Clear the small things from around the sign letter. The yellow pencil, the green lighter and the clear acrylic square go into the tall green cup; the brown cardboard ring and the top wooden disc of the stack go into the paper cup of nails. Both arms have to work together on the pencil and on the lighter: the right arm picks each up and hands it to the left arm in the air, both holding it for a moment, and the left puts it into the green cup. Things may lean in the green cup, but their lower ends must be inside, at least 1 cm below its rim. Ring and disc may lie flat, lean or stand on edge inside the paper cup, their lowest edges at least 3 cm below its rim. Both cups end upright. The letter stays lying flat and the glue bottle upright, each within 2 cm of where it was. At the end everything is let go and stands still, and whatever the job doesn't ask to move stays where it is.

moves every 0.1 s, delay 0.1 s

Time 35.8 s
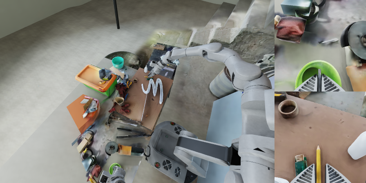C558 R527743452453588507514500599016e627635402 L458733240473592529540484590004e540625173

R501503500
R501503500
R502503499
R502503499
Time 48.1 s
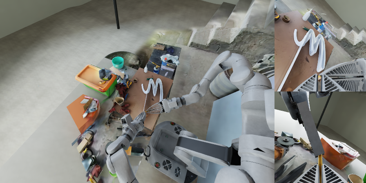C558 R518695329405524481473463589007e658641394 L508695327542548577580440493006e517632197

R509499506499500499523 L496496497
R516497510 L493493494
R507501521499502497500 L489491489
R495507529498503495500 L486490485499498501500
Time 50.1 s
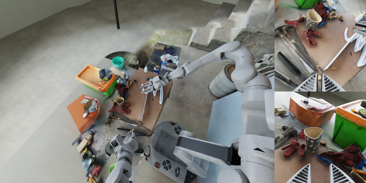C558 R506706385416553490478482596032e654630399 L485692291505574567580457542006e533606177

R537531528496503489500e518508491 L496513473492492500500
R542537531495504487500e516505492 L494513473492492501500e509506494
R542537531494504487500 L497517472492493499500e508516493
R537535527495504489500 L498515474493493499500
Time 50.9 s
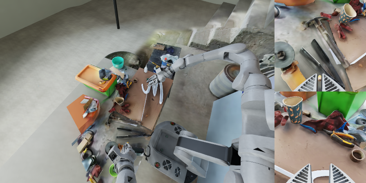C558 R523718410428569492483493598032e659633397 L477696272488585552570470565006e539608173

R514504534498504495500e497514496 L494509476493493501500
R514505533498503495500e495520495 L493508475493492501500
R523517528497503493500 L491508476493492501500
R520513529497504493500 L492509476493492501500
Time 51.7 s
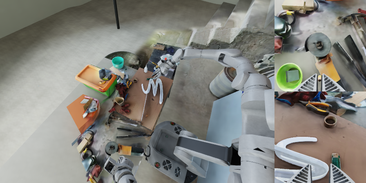C558 R537725435442581493490501599032e653642395 L469699252474591531556487582006e542609171

R505500521499502498500 L495505485496495501500
R498504516499502497500 L498505488496496500500
R497513513498502495500e472518497 L495504486496495501500
R492510512498503497500e471517497 L494503485496495502500
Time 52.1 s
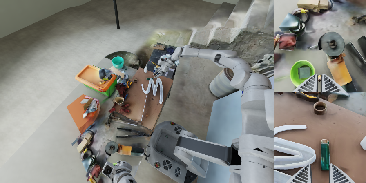C558 R542731444449586493494504600032e646646395 L465700245469593522549495587006e542607171

R487508504498502499500 L497504489497496501500e501494500
R489508501499501499500 L498504491497497500500e500491501
R489505501500501499500 L501507490497498499500
R492504500 L499505492498498500500
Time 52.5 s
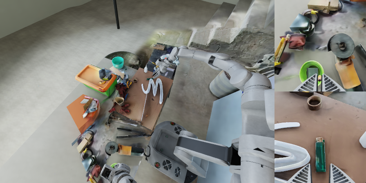C558 R539735445451587493496506600032e639650394 L464700242467593518545499589006e543606171

R494503500500501499500 L499503495
R496504502 L499502495499498500500
R495503502 L499502495
R495503501500500499500 L499502496499498500500e499494501
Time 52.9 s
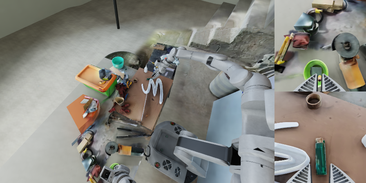C558 R537738445452588493497507600032e635652394 L463701239467593516543500590006e543605171

R495503501 L499502495e499493502
R494500501 L502507495498499499500
R497499501 L502506496
R498499501 L501502498
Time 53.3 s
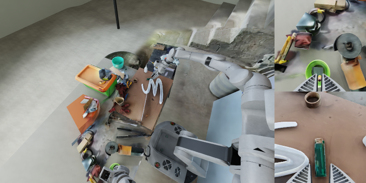C558 R536739445453588493497507600032e633652394 L463701239466593515542501591006e543604171

R498499501 L501502498
R498498500 L501502499
R498498500 L501502499
R499498501 L501502499
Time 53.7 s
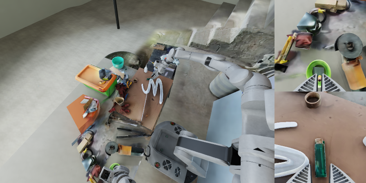C558 R536739444453588492497507600032e633652394 L463701238466593514542501591006e542604171

L501502499
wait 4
R499503501500499500500 L492508505
R499507501501497500500 L483516510
R498507499 L477514511
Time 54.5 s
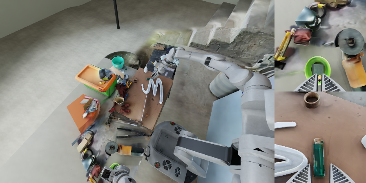C558 R536739445453588493496506600032e633652394 L464707238470594513542501591006e541604172

R498504498 L473507514502500505500
R499504498 L480512510502500504500
R499504498 L488515507501500503500e497527499
R499503498 L493509504e501531497
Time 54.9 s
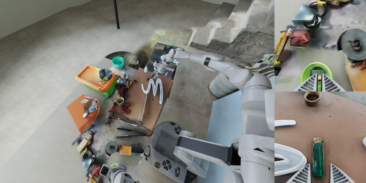C558 R536741445453588492495506600032e632653393 L458717240467594512541503591006e536609175

R499503498 L497510507
R500504498 L497513502
R500503498 L500515501
R500503498 L499511501e502516499
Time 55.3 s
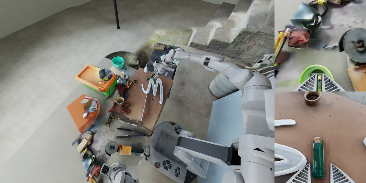C558 R535741445453588492495506600032e631653393 L458722241467593513541502591006e536616175

R500503498 L499509501e502515500
R500504498 L500507501
R500504498 L499506501
R500503498 L500506500
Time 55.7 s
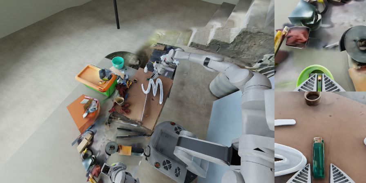C558 R535742445453588492495506600032e631653393 L458726241467593513541502591006e536621175

R500503499 L499505500
R500503499 L499505500
R500502499 L500505500
L499502501
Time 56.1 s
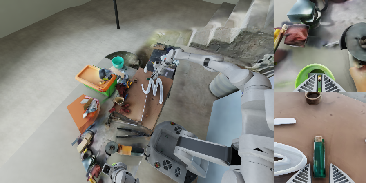C558 R536742445453588492495506600032e631653393 L458728241467593513541502591006e536622175

hold
L498499500
L498499499
L498499500
hold
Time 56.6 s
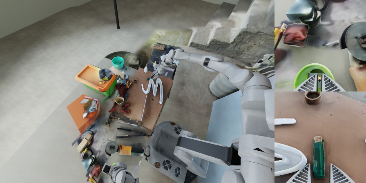C558 R535742445453588492495506600032e631654393 L458729242467593513542502591006e536623175

hold
hold
hold
R500501500500500500481 L500500500500500500514
R500501500500500500481 L500500500500500500508
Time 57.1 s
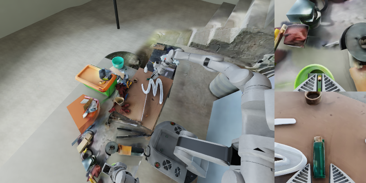C558 R535742445453588492495506600027e631654393 L458728242467593513541502591007e536623175

R500501501500500500490
R501501501500500500494
R501486500500500499494 L500484499
R501472500500500499493 L500469499
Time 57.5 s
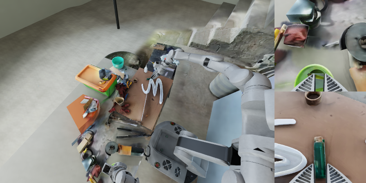C558 R535742445453588492494506600020e631653393 L458727242467593514541502591014e536622175

R501463501 L501462499
R501462502 L502463498
R502478501499501500504 L501478498
R501491501 L502494498
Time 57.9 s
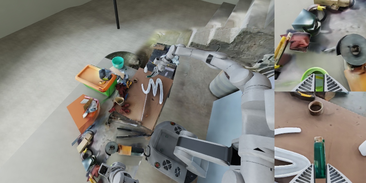C558 R535730445454588492494505600020e634649396 L457713242466593514541501591014e536614174

R500497499499501501490 L503501500
R500497499 L503501500
R501498500499500500504 L503501500
L503501501
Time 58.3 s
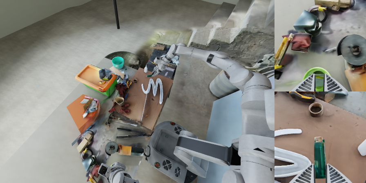C558 R535729445453588492494506600020e635648396 L457713241466593513541502591014e536613174

L502500501
hold
hold
hold
R495489491501499503500 L505497509503503499521
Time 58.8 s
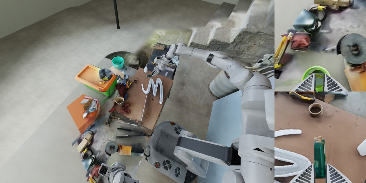C558 R535728445453588492494507600020e635648396 L458713241467593513541502591014e537613174

R490478482502497507500 L510495517506506498521
R496485486502498504500 L509498513505505498512
R498497480502498503500 L509499513504505498500
R489495473501498506500 L510496519506507498500
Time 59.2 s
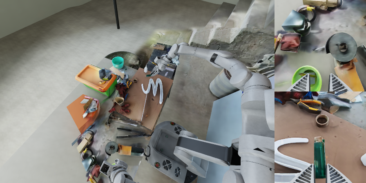C558 R531721439446584493491502600020e642647396 L462711247471593522548494587033e537615174

R490499466501497506500e519510489 L511493522507508498500
R489499465502496506500e517513488 L512493522508508497500e500503500
R491503462501496505500 L512492523508508497500e499503500
R490502463501497505500 L511492522507508498500
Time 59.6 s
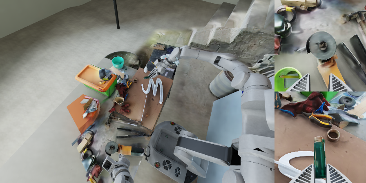C558 R527719428440580493487499599020e648649393 L466709256477591534557485581033e538617174

R487497464501497507500 L511492522507508498500
R486496463501497507500 L512493523507508497500
R487497463501497507500 L512493523508507497500e497500502
R486495464501496507500 L511491524508507498500e497496502
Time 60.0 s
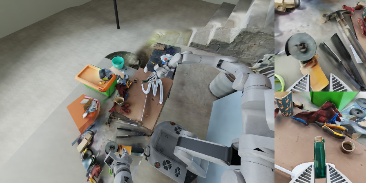C558 R522717415433574493484494599020e653653389 L472706265485588545565475572033e537620174

R488495463501496507500 L511493522507508498500
R488493465502497508500e511514484 L512493523507508497500
R490493465502497508500e512514483 L512491525508508497500e494496504
R491494463501497507500 L511491524508508498500e494490503
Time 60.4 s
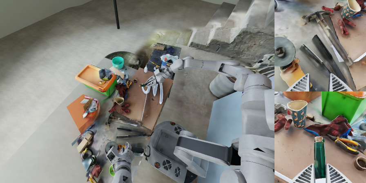C558 R518715401427568492480490597020e658657384 L477704274495583555571465561033e535621175

R493493465502497507500 L509490522507508499500
R494491465502497508500 L510491523507508498500
R496491465502497508500 L510490525508508498500e492494506
R498491465502497507500 L511490525508508498500e492492506
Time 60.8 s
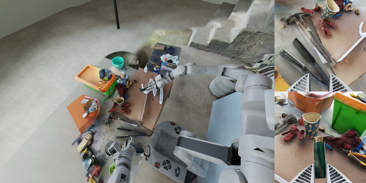C558 R515712387421560490477485596020e663660378 L483702283505577563576456548033e533620177

R500491464502497507500 L506489522508507499500
R501491464502497507500 L508489524508508498500
R503492463501497507500 L510489525508508498500
R504493463501497507500 L509487526508508499500
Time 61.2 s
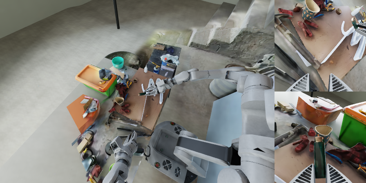C558 R516708372415551489475478594020e670661372 L489699293517569570579448533033e529620180

R505493463501497507500 L509489525508508498500
R505492463501497507500 L509489525508508498500e489502511
R505492463501497507500 L509488526509507498500e489502511
R505491463501497507500 L507487525509507499500
